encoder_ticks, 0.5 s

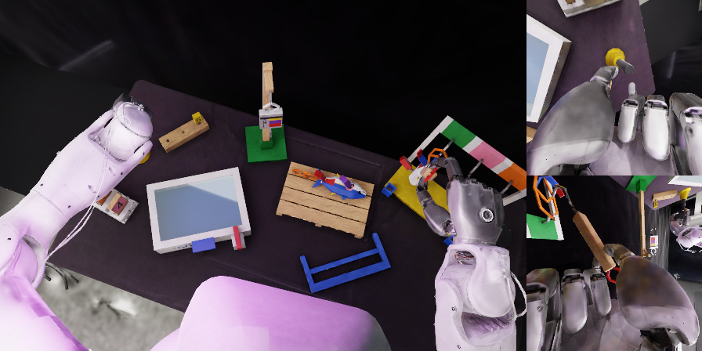R joints 22 -39 86 122 -126 21 -18, 507 -199 334, 64 41 -65, -77 37 -53, 16, tips -47 -81 193, -46 -107 194, -27 -77 97, -7 -80 91, 11 -88 81. L joints 66 -62 22 81 -124 44 -17, 500 471 127, -16 47 -87, 94 33 0, 35, tips -50 73 194, -49 116 194, -27 77 97, -6 80 92, 12 87 83. Camera 179 28 1032, 32 10 -94, 28 -96 0
2295,1602,3023,3432,615,2287,1844,16,-47,-81,193,-46,-107,194,-27,-77,97,-7,-80,91,11,-88,81,2798,1343,2296,2965,637,2544,1853,35,-50,73,194,-49,116,194,-27,77,97,-6,80,92,12,87,83

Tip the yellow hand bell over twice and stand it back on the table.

2284,1602,3027,3452,619,2296,1832,0,-48,-80,194,-45,-107,194,-27,-77,97,-7,-80,91,11,-88,81,2798,1343,2296,2965,637,2544,1853,37,-50,73,194,-48,115,194,-27,77,97,-6,80,92,12,87,83
